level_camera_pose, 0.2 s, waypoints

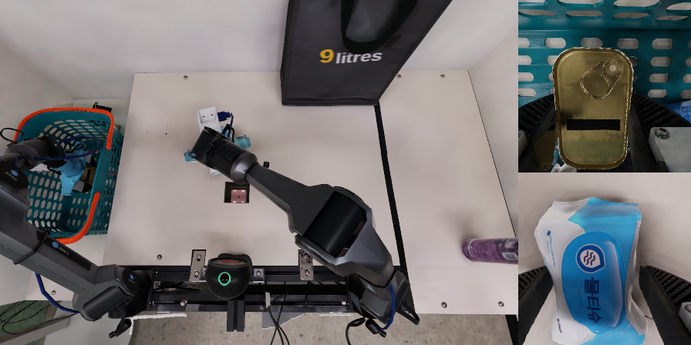R -115 653 264, -9 93 36, 97 0 26, 85. L -579 791 227, -17 99 0, 5 1 100, 53. Camera 827, -1 96 29, 100 1 0
R471663316491593536597500526085 L355698307483599500505501600053

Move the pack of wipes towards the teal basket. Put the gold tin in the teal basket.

R471663316491593536597500525074 L355698308483599500506501600042
